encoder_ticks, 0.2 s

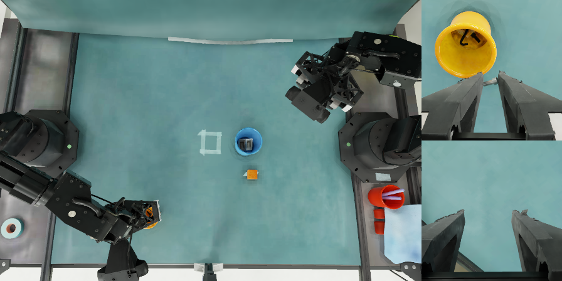R joints -27 -19 39 0 71 -77, 107 -256 155, -2 -1 -100, 65 76 -2, 40. L joints -33 4 25 0 63 45, -182 183 104, 1 3 -100, -20 98 2, 12. Camera -146 3 788, 21 -1 -98, 1 -100 1
1742,1830,2494,2053,2854,1175,40,1675,2090,2331,2050,2763,2565,12

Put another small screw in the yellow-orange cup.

1742,1830,2494,2053,2854,1175,40,1689,2153,2305,2054,2722,2593,0
